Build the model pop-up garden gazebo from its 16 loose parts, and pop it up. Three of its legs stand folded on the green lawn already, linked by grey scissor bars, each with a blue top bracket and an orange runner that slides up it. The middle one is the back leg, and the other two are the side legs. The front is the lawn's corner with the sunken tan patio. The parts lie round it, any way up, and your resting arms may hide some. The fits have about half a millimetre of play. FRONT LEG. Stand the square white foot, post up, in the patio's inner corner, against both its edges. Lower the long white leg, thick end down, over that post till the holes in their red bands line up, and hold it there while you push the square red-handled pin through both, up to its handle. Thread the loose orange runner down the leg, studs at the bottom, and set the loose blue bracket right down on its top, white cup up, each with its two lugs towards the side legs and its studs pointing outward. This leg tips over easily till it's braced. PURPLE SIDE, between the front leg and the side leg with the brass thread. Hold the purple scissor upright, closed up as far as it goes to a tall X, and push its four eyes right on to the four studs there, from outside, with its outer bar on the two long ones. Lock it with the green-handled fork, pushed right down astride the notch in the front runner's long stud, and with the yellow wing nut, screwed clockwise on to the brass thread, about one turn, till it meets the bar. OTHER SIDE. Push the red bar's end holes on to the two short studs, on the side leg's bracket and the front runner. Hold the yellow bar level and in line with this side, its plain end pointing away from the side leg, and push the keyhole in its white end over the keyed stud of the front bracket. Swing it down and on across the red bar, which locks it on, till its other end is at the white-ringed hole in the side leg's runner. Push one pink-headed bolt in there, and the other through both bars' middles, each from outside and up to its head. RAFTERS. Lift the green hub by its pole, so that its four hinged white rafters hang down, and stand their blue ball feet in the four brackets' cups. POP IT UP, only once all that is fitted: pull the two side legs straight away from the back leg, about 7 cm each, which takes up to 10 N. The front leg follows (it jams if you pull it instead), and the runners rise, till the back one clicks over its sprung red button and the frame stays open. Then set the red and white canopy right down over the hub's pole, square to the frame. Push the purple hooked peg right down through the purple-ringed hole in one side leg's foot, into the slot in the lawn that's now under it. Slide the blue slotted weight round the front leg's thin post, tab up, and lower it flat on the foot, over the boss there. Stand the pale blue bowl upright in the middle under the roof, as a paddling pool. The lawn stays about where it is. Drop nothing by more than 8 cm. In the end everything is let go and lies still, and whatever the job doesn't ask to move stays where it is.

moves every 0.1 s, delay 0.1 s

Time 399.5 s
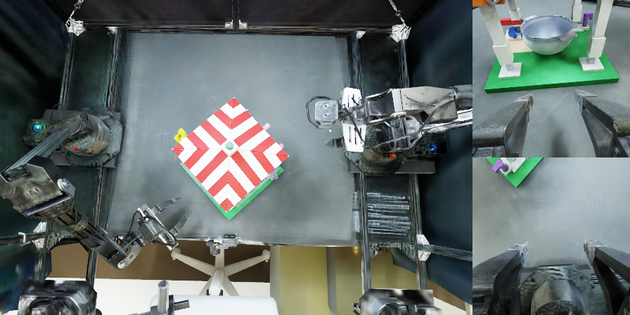C578 R557680305467594502503499600060 L458713257573526563565502424049

L493487491499499499508
L497493493
L498497494
L499499495
L499499495
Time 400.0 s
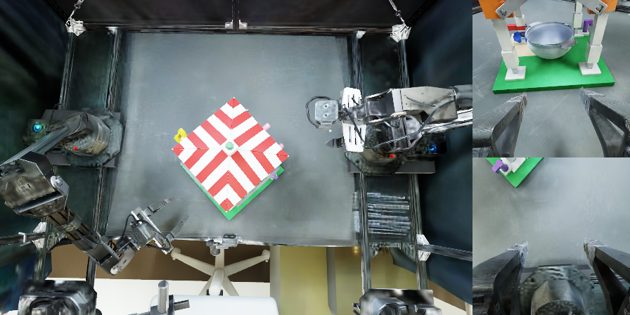C578 R557680305467594502503499600060 L456709256572526565567501425059

L498499495
L498499496
L499500497
hold
hold
hold
